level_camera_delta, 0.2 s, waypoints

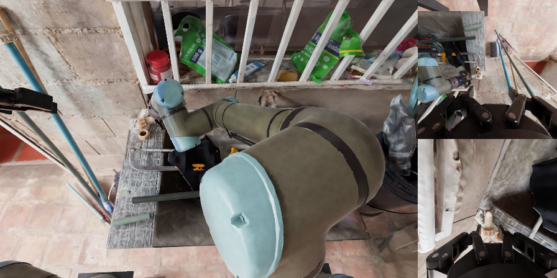R -208 658 514, -36 84 41, 39 53 -75, 48. L -362 343 283, -1 88 47, -100 1 -2, 88. Camera 757, 1 85 53, 100 -1 0

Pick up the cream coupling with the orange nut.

R493515508500501499501
